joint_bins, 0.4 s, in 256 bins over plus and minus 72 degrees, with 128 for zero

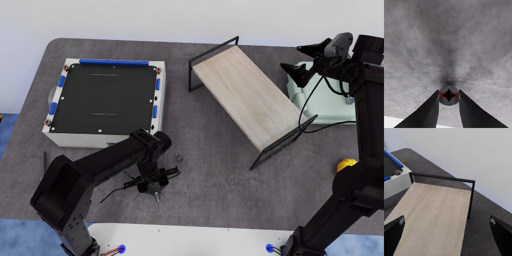R joints -15 109 107 -36 -57 -34, 507 -291 307, 62 70 -35, 74 -67 -3, 88. L joints -34 105 64 -61 16 -51, 186 114 22, -34 -9 -94, 32 -95 -2, 19. Camera -6 6 861, 45 -1 -89, 0 -100 1

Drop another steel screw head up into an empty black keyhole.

128 128 128 128 128 128 255 137 123 151 107 138 168 0
